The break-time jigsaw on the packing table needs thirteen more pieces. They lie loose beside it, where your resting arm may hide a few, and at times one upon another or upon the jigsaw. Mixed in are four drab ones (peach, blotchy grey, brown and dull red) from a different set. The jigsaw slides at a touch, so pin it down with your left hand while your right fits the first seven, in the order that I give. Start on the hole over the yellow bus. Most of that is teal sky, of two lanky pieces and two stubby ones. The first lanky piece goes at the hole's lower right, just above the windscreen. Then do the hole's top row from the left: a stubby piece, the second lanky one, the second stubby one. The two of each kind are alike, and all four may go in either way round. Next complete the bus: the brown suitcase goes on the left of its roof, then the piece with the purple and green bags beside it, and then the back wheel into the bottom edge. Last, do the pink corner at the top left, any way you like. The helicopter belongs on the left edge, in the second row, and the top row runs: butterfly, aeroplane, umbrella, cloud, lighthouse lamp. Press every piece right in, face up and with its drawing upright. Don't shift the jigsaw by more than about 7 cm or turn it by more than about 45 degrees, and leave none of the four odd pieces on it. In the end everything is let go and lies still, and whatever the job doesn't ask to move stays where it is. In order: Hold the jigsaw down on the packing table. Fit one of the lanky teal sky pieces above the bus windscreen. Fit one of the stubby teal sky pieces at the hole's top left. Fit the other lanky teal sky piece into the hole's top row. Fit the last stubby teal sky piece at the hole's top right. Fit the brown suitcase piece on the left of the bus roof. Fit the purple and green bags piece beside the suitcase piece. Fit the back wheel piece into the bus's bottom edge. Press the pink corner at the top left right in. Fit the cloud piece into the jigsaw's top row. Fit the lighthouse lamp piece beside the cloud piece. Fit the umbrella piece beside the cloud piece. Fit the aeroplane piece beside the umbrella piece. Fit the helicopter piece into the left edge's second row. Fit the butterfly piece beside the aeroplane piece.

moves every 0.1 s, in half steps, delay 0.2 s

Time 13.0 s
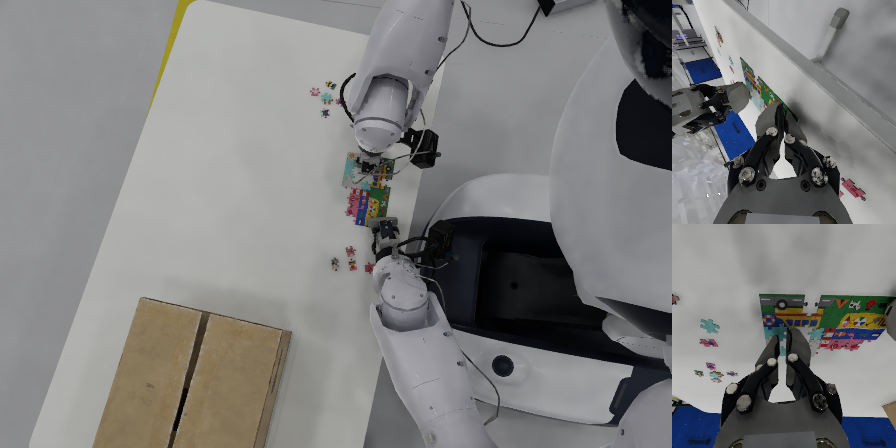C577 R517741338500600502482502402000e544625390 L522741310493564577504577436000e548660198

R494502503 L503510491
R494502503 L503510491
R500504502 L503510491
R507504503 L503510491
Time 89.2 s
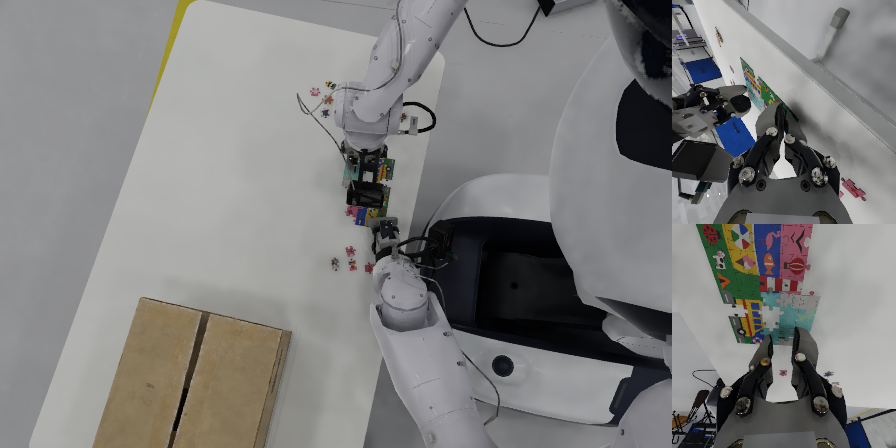C577 R513741339503600500401503513024e555638392 L522741310493564577504577436000e547660198

R492494501 L503510491
R492496501 L503510491
R494496501 L503510491
R496498501 L503510491
L503510491
L503510491
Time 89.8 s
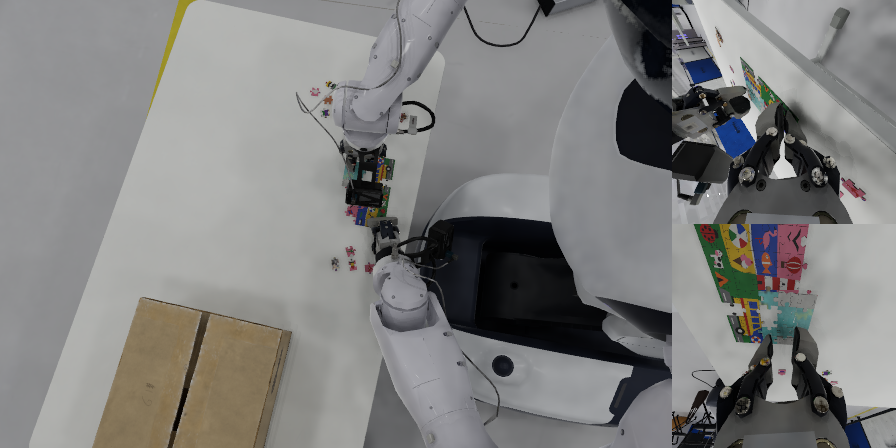C577 R513740339502600500401502513024e555637393 L522741310493564577504577436000e547660198

L503510491
L503510491
L503510491
R494472539 L503510491
R490446577 L503510491
R484450590 L503510491
R488468577 L503510491
R496486541 L503510491
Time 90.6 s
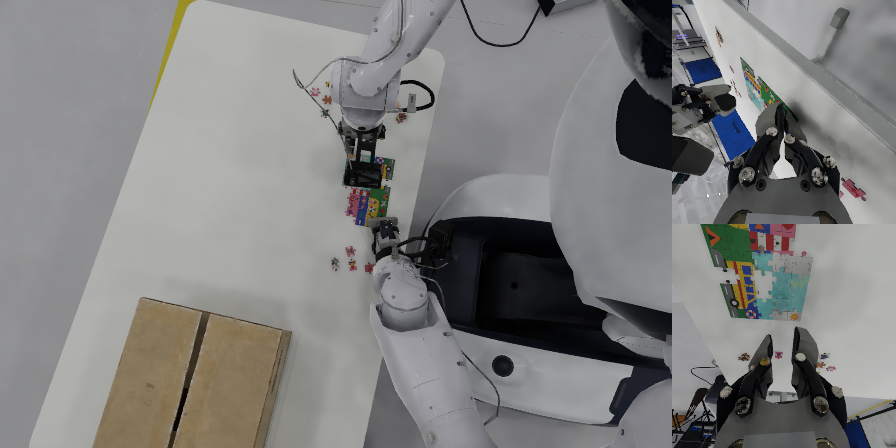C577 R511733351503600501401502513024e558633398 L522741310493564577504577436000e547660198

R498494514 L503510491
L503510491
L503510491
L503510491
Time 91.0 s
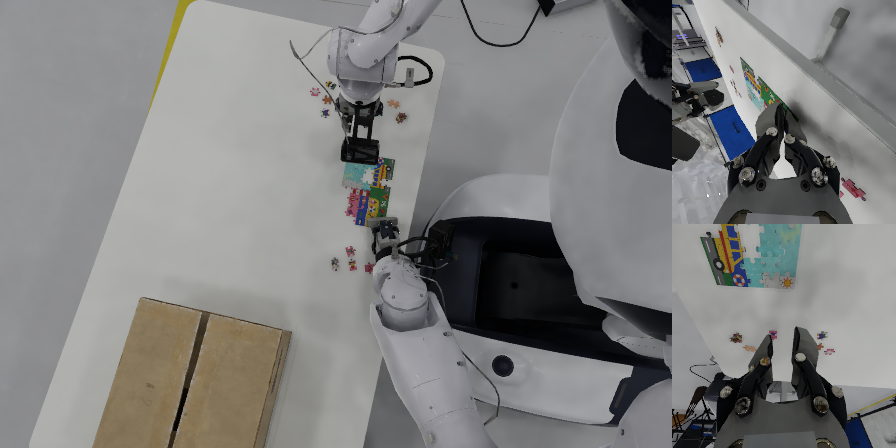C577 R511731357502600501401502513024e560630401 L522741310493564577504577436000e547660198

L503510491
L503510491
L503510491
L503510491
L503510491
L503510491
L503510491
L503510491
R503512457500506502506 L503510491
R508522414500510502506 L503510491
R517534402498508498496 L503510491
R514540425499508496494 L503510491
R510528464 L503510491
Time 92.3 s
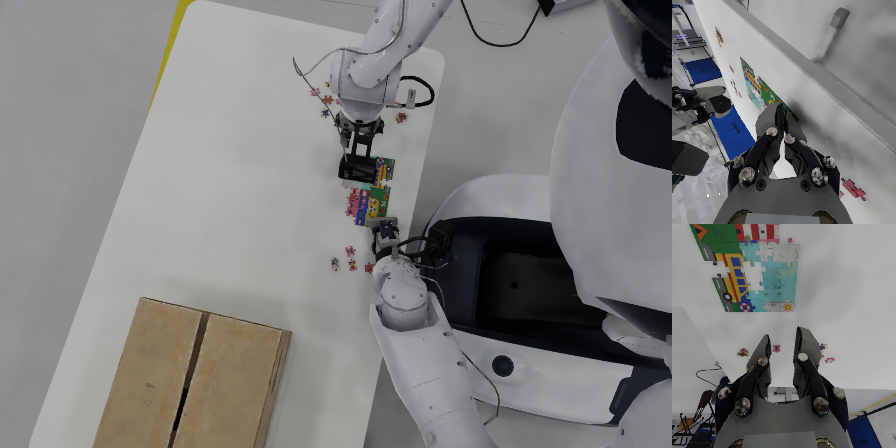C577 R511735343501600500402501520026e557634396 L522741310493564577504577436000e547660198

R508512487 L503510491
R504504501 L503510491
R504504499 L503510491
R506504499 L503510491
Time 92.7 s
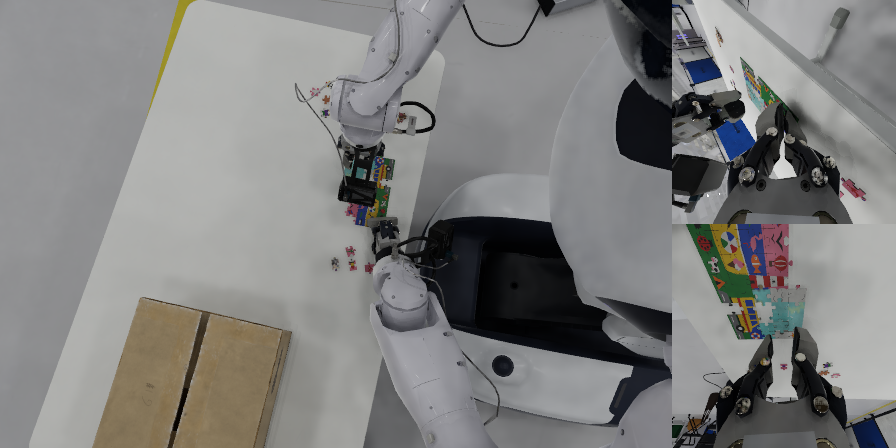C577 R512737340502600501402502521024e555637392 L522741310493564577504577436000e547660198

R504502499 L503510491
L503510491
L503510491
L503510491
L503510491
L503510491
L503510491
L503510491
R500508500500492500500 L503510491
R502514500500488500500 L503510491
R500514502500488502500 L503510491
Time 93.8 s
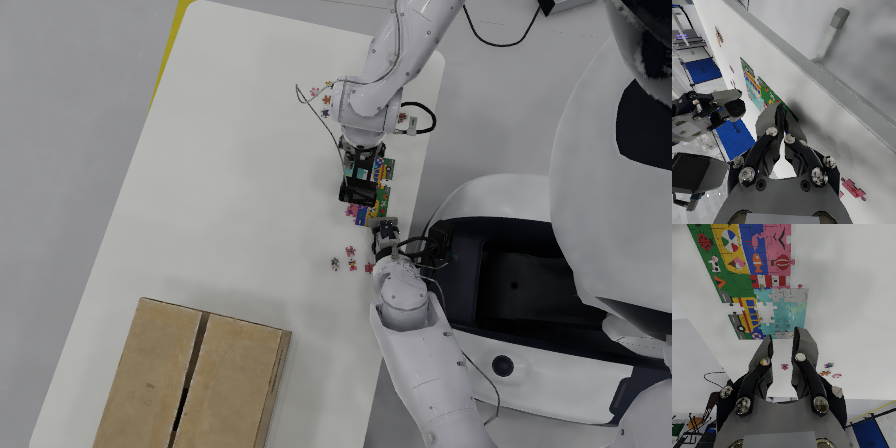C577 R512738339502600501402502518024e555638392 L522741310493564577504577436000e547660198

R498512500500492500500 L503510491
R500512500 L503510491
R498510500 L503510491
R500510502 L503510491
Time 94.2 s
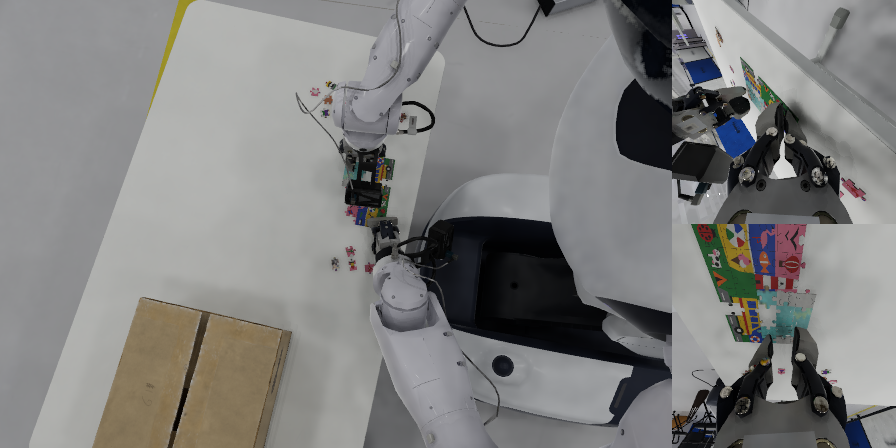C577 R512741339502600501401502513024e555638391 L522741310493564577504577436000e547660198

R500508502 L503510491
R500504500 L503510491
L503510491
L503510491
